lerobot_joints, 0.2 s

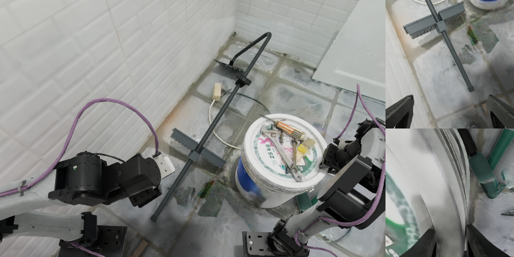R joints -41 96 77 -73 -8 -11, 235 -485 330, 6 12 -99, -50 -86 -14, 25. L joints -76 66 77 -75 -22 -11, 122 93 471, 47 -29 -83, -80 -55 -25, 66. Camera -108 -19 1077, 55 1 -84, 4 -100 2
{"right_j1.pos": -41.0, "right_j2.pos": 96.4, "right_j3.pos": 77.4, "right_j4.pos": -73.1, "right_j5.pos": -7.5, "right_j6.pos": -11.2, "right_grip.pos": 28, "left_j1.pos": -75.5, "left_j2.pos": 66.1, "left_j3.pos": 76.7, "left_j4.pos": -75.1, "left_j5.pos": -22.3, "left_j6.pos": -10.9, "left_grip.pos": 74}

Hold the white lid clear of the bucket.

{"right_j1.pos": -41.5, "right_j2.pos": 94.8, "right_j3.pos": 80.3, "right_j4.pos": -76.0, "right_j5.pos": -15.0, "right_j6.pos": -11.8, "right_grip.pos": 0, "left_j1.pos": -75.5, "left_j2.pos": 66.1, "left_j3.pos": 76.7, "left_j4.pos": -75.1, "left_j5.pos": -22.3, "left_j6.pos": -10.9, "left_grip.pos": 73}
